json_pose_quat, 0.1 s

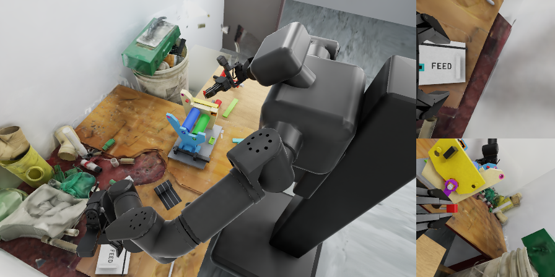R 411 -294 95, 48 85 -22, 71 -52 -47, 16. L 397 531 84, -17 48 -86, 89 44 7, 85. Camera -1 540 1028, 25 -52 -82, -90 -44 0
{"right": {"position": [0.411, -0.294, 0.095], "rotation": [0.439, -0.753, -0.213, -0.442], "gripper": 0.016}, "left": {"position": [0.397, 0.531, 0.084], "rotation": [0.203, -0.502, -0.825, -0.165], "gripper": 0.085}}

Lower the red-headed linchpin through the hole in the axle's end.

{"right": {"position": [0.410, -0.283, 0.103], "rotation": [0.443, -0.721, -0.287, -0.449], "gripper": 0.000}, "left": {"rotation": [0.203, -0.502, -0.824, -0.165], "gripper": 0.084}}
